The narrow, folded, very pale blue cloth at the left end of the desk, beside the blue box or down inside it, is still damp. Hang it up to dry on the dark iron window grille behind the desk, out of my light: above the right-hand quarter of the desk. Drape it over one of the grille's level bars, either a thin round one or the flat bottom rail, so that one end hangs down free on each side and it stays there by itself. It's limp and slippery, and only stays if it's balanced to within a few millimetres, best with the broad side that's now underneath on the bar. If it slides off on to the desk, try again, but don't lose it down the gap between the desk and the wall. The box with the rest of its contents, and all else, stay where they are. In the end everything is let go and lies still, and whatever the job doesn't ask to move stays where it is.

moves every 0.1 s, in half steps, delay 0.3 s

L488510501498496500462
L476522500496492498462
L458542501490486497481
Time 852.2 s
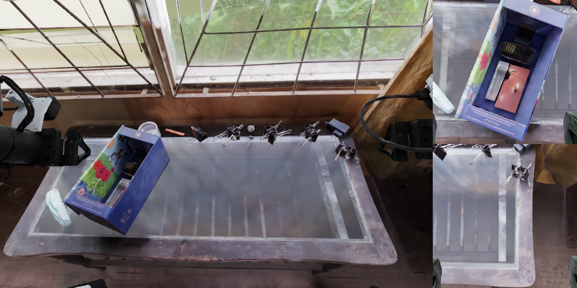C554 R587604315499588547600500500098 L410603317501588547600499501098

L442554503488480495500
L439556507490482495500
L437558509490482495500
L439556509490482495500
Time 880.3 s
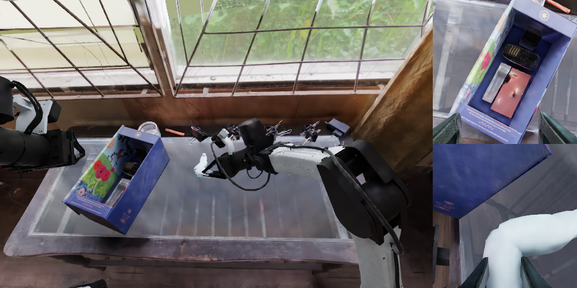C554 R481661335409542496531573560024 L410606317496587548599497513060

R528416544481544512490
R530416545481544510490
R533416543481544510490
R533416541481544510490
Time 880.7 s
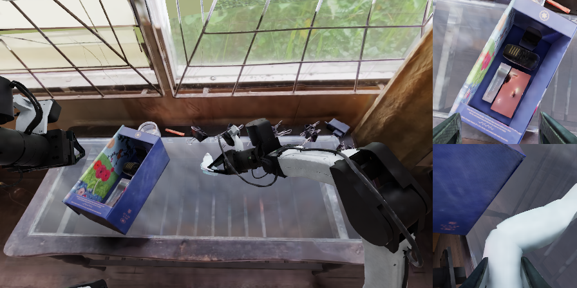C554 R485659337410544506543582537024 L410606317496587548599497513060

R535420539479544510490
R535426537477546508490
R537430535475546508490
R539432533475546506490
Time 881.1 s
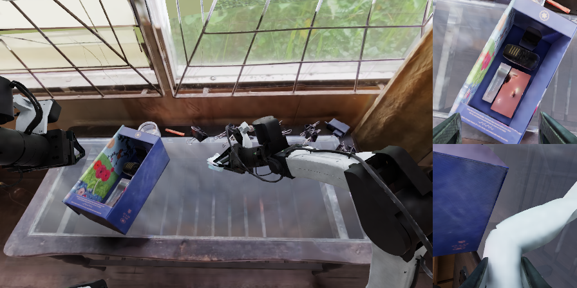C554 R490656340413547516549586513024 L410606317496587548599497513060

R542432531475544506490
R542434531473544506490
R542434531473544506490
R540434531473546506490
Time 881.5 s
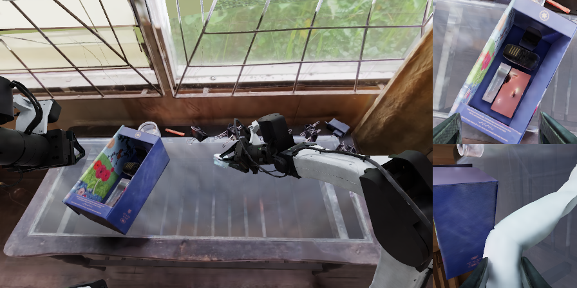C554 R495654342418552523550585487024 L410606317496587548599497513060

R539428535475546506490
R527424534489534507490
R525420536493532507490
R525422534495530508490
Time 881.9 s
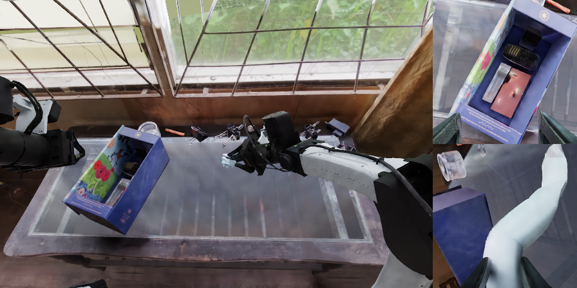C554 R500654342425560527547578459024 L410606317496587548599497513060

R525422534495530508490
R519422534503524508490
R517422532503522508490
R517422532503522508490
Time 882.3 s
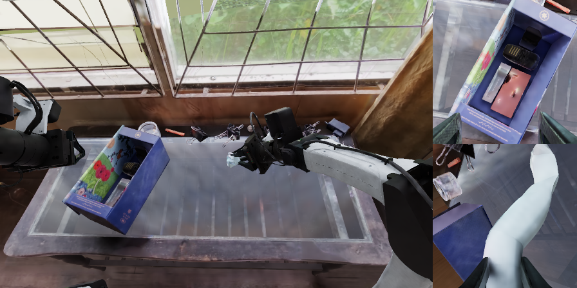C554 R504653343429565528542571443024 L410606317496587548599497513060

R521422534501524508490
R521420534501524508490
R515422531507518507490
R512424529513514507490
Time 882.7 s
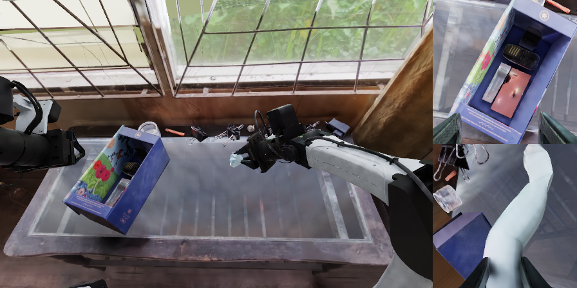C554 R506653344432568528537565434024 L410606317496587548599497513060

R508428527517510507490
R506428527519508508490
R504428526519506508490
R504428526519506508490
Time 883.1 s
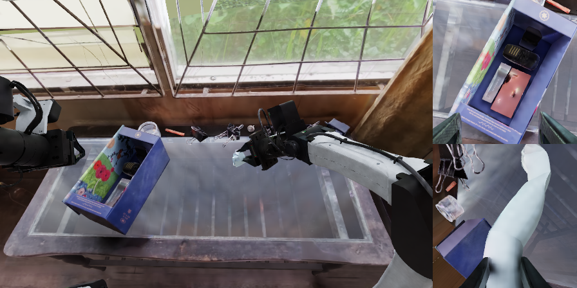C554 R507652344434570529533561428024 L410606317496587548599497513060

R502434526519504508490
R502454520514502505490
R499480512508502503490
R497498508
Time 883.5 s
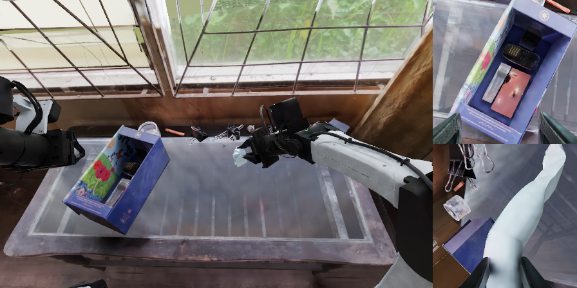C554 R508646346433567534530565431024 L410606317496587548599497513060

R498502504
R498504502
R498504502
R498506500
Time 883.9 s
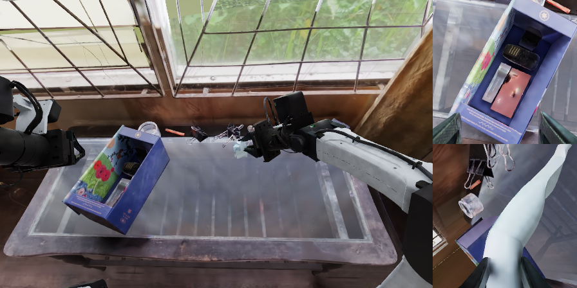C554 R508643348433565536529568433024 L410606317496587548599497513060

R498506498
R498506498
R498506498
R500508498
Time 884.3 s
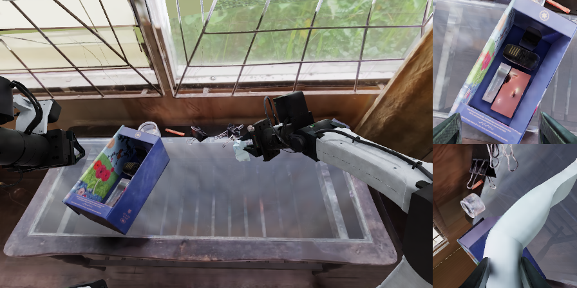C554 R508642348433564537529569433024 L410606317496587548599497513060

R500506498
R500506498
R500506498
R500506498
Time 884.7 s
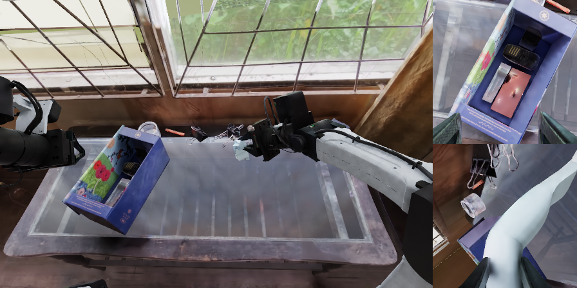C554 R508642348433564537529569433024 L410606317496587548599497513060

R500506498
R500506498
R502506500
R502506500
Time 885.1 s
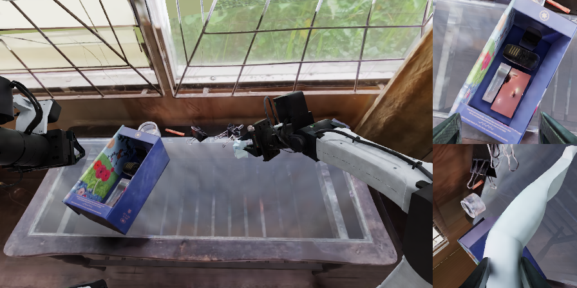C554 R508642348433564537529569433024 L410606317496587548599497513060

R500506498
R500506498
R500506498
R500506500
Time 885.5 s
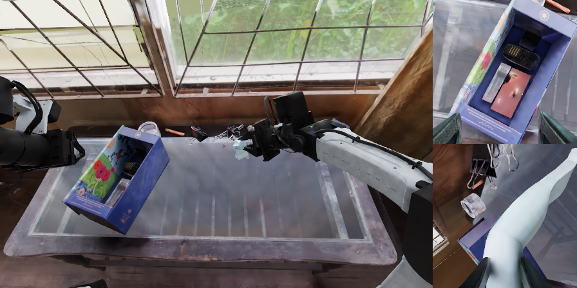C554 R508642348433564537529569433024 L410606317496587548599497513060

R500506498
R502504500
R500502498
R500500500
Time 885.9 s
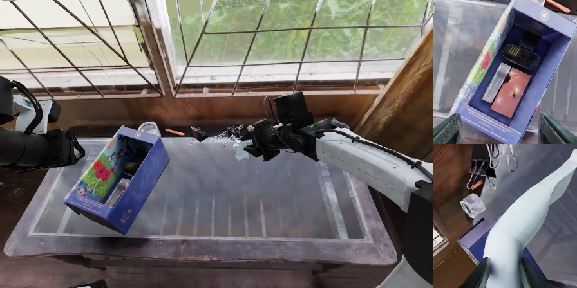C554 R508643348433564537529568433024 L410606317496587548599497513060

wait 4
R500504498
R502508498
R505518492
R505522490
R508524481
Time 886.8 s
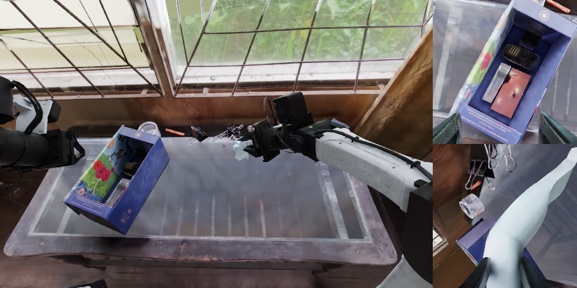C554 R508644348433565536529568432024 L410606317496587548599497513060

R510520475506498502490
R517520465508498503490
R520514457510500503490
R520508457514500505490
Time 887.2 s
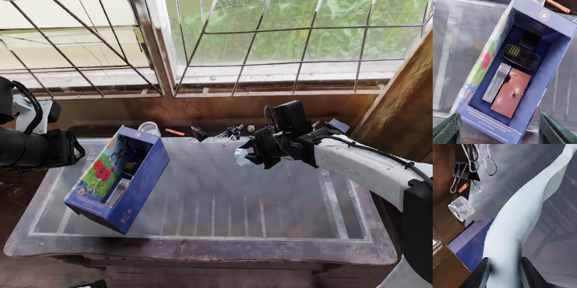C554 R510652344434567534530565430024 L410606317496587548599497513060

R517508461517500507490
R517514461517498507490
R519518459515498507490
R519514459515498507490
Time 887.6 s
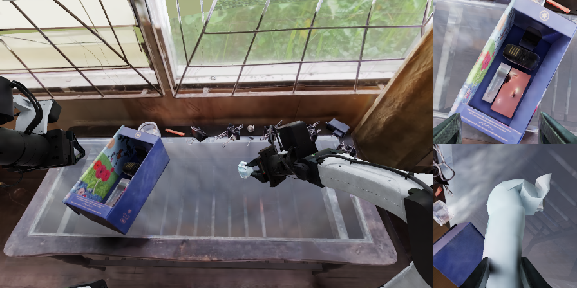C554 R514661334435569532531563428024 L410606317496587548599497513060

R520512457517498507490
R519506459517498507490
R519504461517498507490
R517494467517498507490
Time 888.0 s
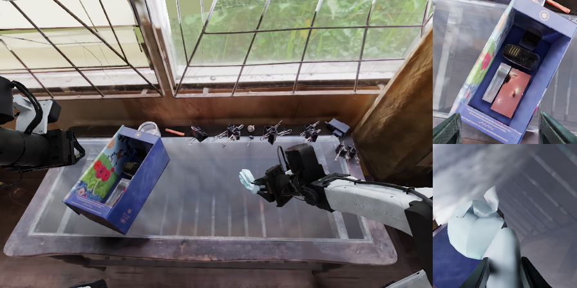C554 R519670323435569532531562428024 L410606317496587548599497513060

R517490467516498505490
R517490467512498505490
R517490467510498503490
R512490475510498503490
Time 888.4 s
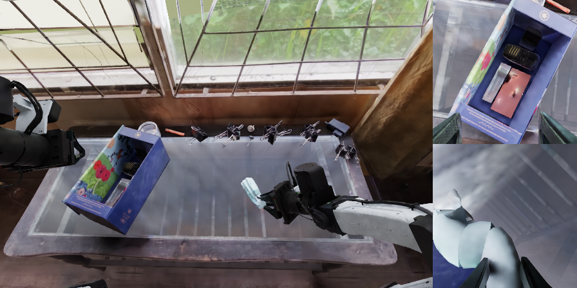C554 R523675315434567534530565430024 L410606317496587548599497513060

R508490481508498503490
R505490492506498502515
R502488498506498502515
R500488502506498502512
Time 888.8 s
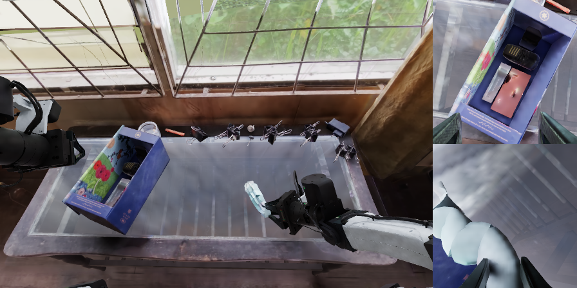C554 R525675310434566536529567431024 L410606317496587548599497513060

R500488502506498502500
R500488502506498502500
R500488502506498502500
R504484498
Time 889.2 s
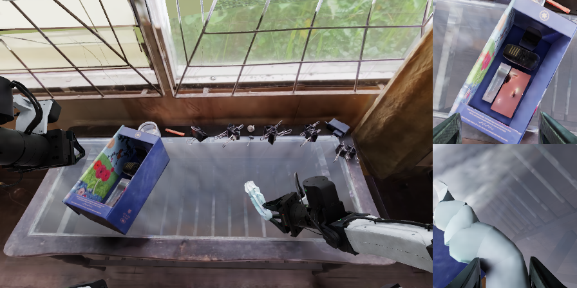C554 R525675309434566536529567431038 L410606317496587548599497513060

R508480497
R521472488
R532470477
R531466470494498498500
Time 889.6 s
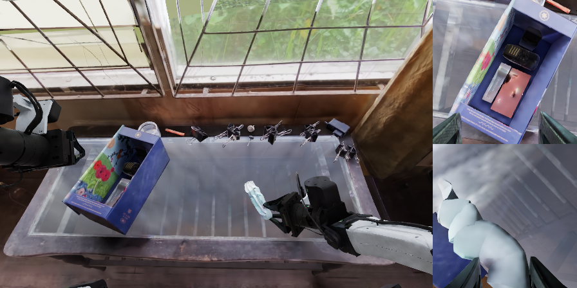C554 R526673310433564538528569433038 L410606317496587548599497513060

R523466466490496497500
R496466474491492493500
R475458490493492491500
R468464503505490482522
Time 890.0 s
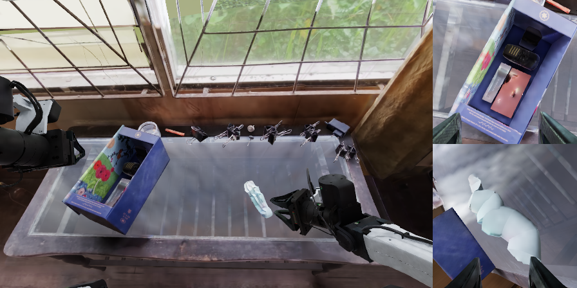C554 R530665308432561541527572436038 L410606317496587548599497513060

R473478506514488475522
R492498505521488468512
R501506510527486462500
R503504514531484460500
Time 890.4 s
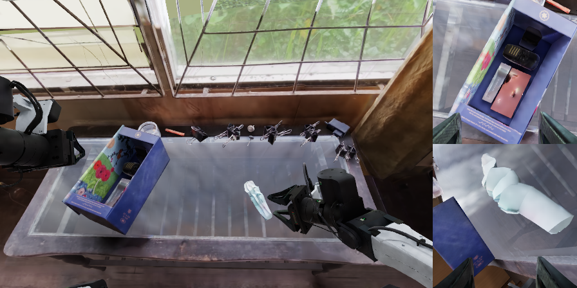C554 R526659307432563538534573440059 L410606317496587548599497513060

R503502516535482461500
R503500518537480461500
R503502518537480459500
R500500520539480459500
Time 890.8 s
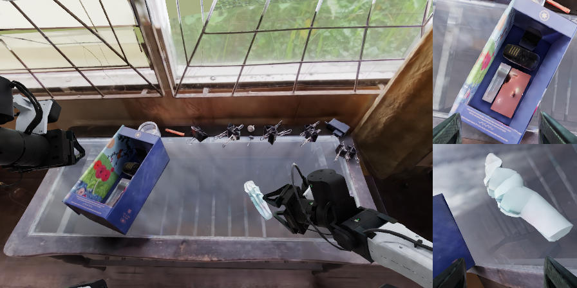C554 R525660308440568542551573454060 L410606317496587548599497513060

R500498522539480459500
R500498524541482459500
R500496526541482461500
R500496526541482461500
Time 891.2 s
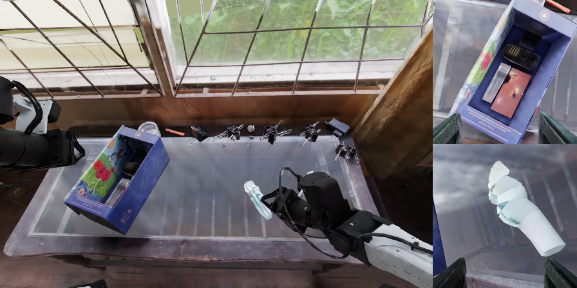C554 R525661308447571547568568473060 L410606317496587548599497513060

R500498526541482461500
R500502522541480461500
R502504520541480461500
R502506520541482459500
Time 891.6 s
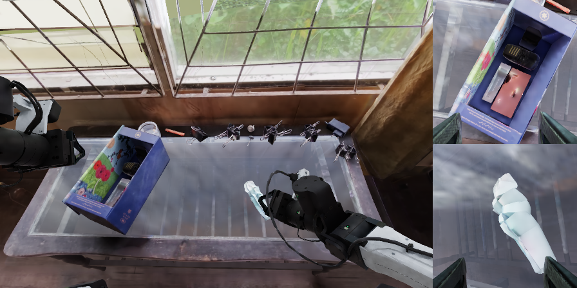C554 R525661310454570555581558493060 L410606317496587548599497513060

R500502520541482459500
R498500520541482461500
R500498522541482461500
R500498522541482461500
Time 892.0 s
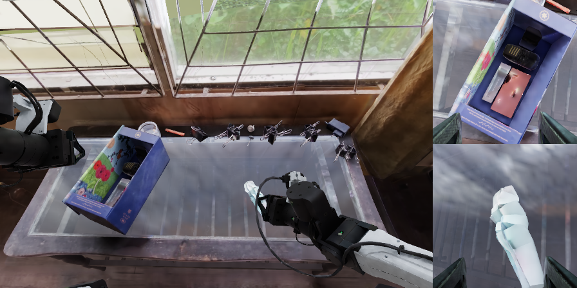C554 R524663311460568562590542513060 L410606317496587548599497513060

R500496522541482463500
R498494520543482463500
R496494520543480463500
R495490518532486475500
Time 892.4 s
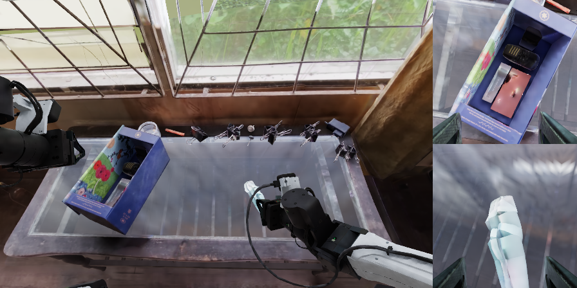C554 R525664313464563569593521529060 L410606317496587548599497513060

R497488516523494486500
R495484514515500493500
R497492508508502497500
R498496504
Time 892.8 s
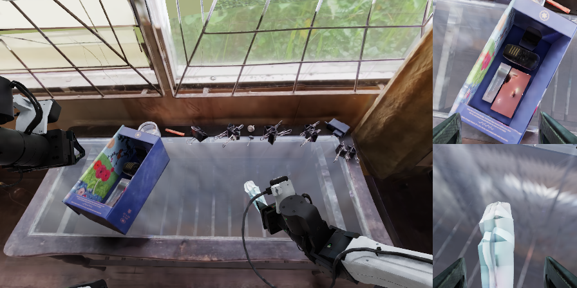C554 R524664315466557575592503540060 L410606317496587548599497513060

R498498504
R498498504
R498498504
R498498504
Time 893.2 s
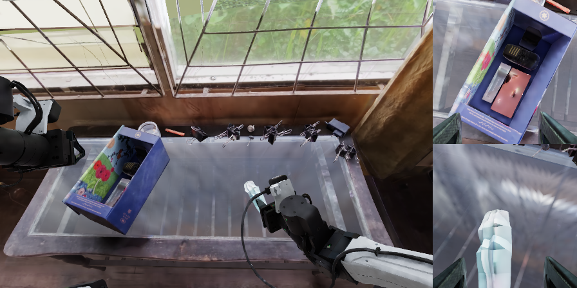C554 R524663315467555576592500540060 L410606317496587548599497513060

R498496502
R498496502
R498496502
R498496502
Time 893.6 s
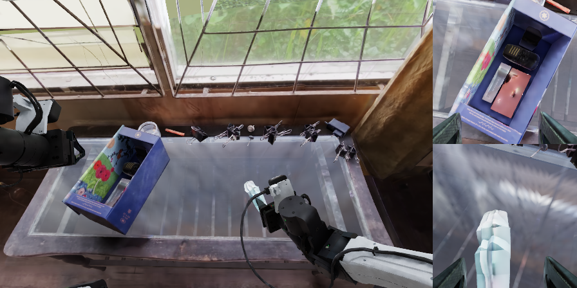C554 R524663315468555577592499539060 L410606317496587548599497513060

R498496502
R494500505496500500500
R491504509492500497500
R484514521479500492500
R482532523465502485500
R480546524453502480500
R484558521446504478500
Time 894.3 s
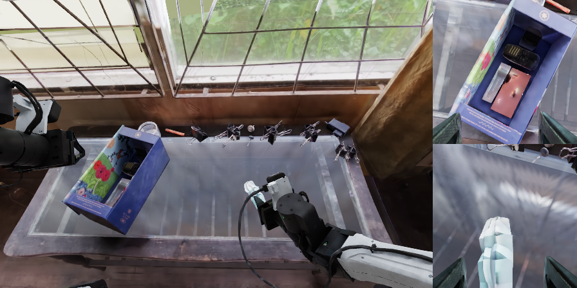C554 R522662318467555577592499539060 L410606317496587548599497513060

R493570511444504477500
R500574504446502478500
R509576491457502482500
R513572487467502487500
